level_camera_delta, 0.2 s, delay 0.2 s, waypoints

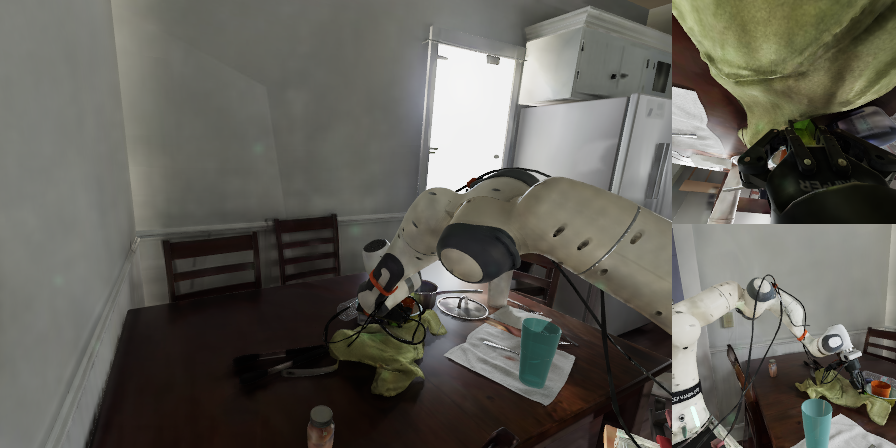R 216 558 1003, 29 90 33, -84 7 54, 32. Camera 586, 1 21 98, 100 -3 0

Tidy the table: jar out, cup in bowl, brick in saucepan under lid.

R498504502499500500468
